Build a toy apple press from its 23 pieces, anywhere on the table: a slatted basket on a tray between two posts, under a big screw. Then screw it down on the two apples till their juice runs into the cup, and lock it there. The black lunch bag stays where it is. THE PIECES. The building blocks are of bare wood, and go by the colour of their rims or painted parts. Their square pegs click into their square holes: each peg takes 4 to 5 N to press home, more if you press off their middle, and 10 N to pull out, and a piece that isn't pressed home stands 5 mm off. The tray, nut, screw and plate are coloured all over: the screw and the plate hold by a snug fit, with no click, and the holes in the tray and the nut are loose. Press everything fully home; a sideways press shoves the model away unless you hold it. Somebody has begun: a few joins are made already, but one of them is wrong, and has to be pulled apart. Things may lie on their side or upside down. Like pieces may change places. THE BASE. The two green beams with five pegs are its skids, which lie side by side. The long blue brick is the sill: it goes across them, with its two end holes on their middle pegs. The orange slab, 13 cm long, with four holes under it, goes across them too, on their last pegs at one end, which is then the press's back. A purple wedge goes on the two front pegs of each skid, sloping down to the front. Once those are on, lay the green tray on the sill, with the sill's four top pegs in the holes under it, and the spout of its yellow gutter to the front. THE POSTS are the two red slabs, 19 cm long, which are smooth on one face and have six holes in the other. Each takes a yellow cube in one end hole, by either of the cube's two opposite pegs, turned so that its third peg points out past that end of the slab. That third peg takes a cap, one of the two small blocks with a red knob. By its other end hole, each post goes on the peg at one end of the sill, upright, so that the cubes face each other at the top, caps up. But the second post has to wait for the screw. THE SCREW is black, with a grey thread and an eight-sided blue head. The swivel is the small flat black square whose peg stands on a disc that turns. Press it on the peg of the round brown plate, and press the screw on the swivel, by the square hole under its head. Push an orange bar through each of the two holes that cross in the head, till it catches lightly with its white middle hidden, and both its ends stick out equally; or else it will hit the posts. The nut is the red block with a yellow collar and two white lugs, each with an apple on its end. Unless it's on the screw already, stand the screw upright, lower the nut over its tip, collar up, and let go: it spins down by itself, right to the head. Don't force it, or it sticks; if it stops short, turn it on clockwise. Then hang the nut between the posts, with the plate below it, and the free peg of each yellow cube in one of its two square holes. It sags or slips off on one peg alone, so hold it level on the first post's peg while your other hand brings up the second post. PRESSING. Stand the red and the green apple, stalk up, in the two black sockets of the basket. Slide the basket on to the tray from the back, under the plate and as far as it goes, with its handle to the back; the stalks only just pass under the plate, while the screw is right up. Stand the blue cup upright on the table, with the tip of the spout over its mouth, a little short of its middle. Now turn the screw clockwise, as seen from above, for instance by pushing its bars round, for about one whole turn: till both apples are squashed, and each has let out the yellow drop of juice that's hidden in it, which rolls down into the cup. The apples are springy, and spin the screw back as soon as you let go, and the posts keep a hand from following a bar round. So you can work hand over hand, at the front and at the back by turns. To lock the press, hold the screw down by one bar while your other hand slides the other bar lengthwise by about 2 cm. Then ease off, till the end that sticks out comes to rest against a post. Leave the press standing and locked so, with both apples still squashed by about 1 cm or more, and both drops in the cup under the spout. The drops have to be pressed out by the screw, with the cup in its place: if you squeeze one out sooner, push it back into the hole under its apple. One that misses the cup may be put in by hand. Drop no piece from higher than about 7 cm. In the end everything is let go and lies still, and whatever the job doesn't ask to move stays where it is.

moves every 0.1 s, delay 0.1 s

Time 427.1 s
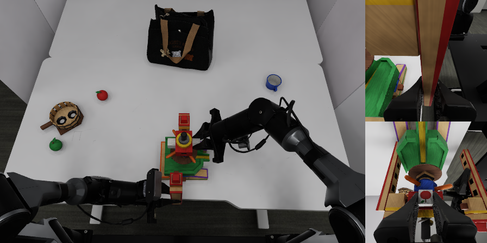C564 R510665315436577501499500400022 L499686282587550500500500400015

R500500502
R500499502
hold
hold
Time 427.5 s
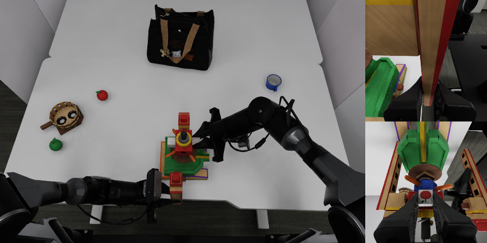C564 R510665316436577501499500400022 L499686282587550500500500400015

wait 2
R500499495
R500498490
R500497492
R501497495
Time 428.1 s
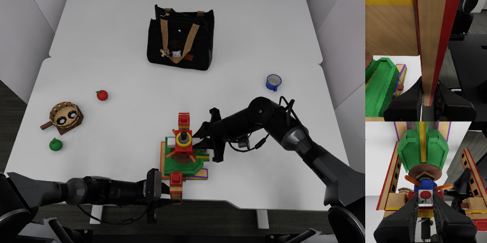C564 R510665315436577500499499400022 L499686282587550500500500400015

R499499498
R497502499
R500501499
R504500498
R502498498
R500496499
R498499499
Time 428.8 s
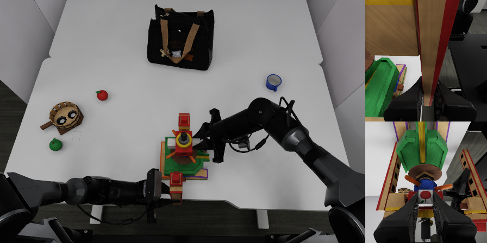C564 R510665315436577500499500400022 L499686282587550500500500400015

R497502500
R500501500
R503500500
R502498500
R500496500
R499498500
R500501501
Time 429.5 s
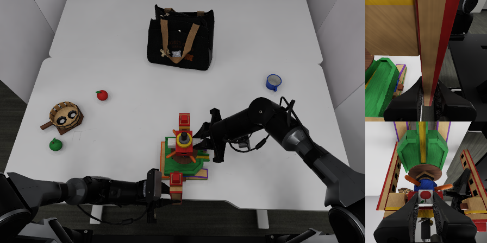C564 R511665315436577501499500400022 L499686282587550500500500400015

R500500502
R500499503
R500500502
hold
hold
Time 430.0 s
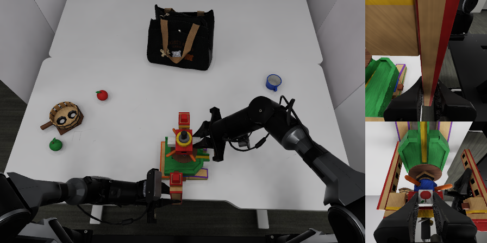C564 R510665316436577501499500400022 L499686282587550500500500400015

hold
R500499496
R500499492
R499499490
R499498488
R499498488
R499497488
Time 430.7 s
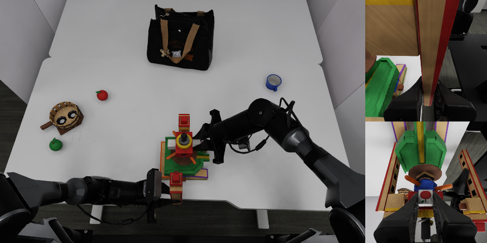C564 R511665314436577500499499400022 L499686282587550500500500400015

R499497492
R499497495
R499497497
R499496497
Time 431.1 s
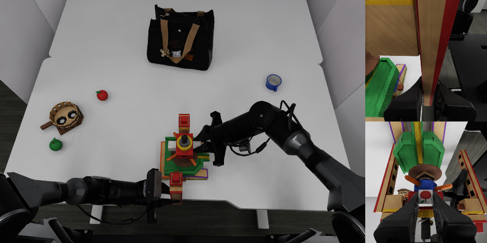C564 R511666313436577501498499400022 L499686282587550500500500400015

R498496496
R498496496
R498496496
R498497496
R498496496
R498496496
R498497496
R498497496
R498496496
R498496496
R498497496
R499497496
R499496496
R498497496
R498496496
R498496496
R498497496
R498496496
R498496496
R498497496
R498497496
R498497496
R498496496
R497496497502499501490
R496496498502499502490
R497496498
R497496498
R497496497
R498497497
